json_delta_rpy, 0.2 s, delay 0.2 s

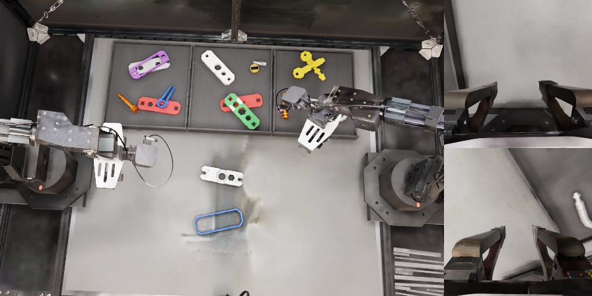R 101 -222 89, -13 -3 -99, 82 -57 -9, 33. L 13 274 114, 0 1 -100, -100 -1 0, 52. Camera -164 10 1061, 23 1 -97, 5 -100 0

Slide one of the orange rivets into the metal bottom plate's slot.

{"right": {"position": {"x": 20.3, "y": 10.8, "z": -4.1}, "rotation": {"roll": -1.5, "pitch": 1.1, "yaw": -7.3}, "grip": 0.60}}
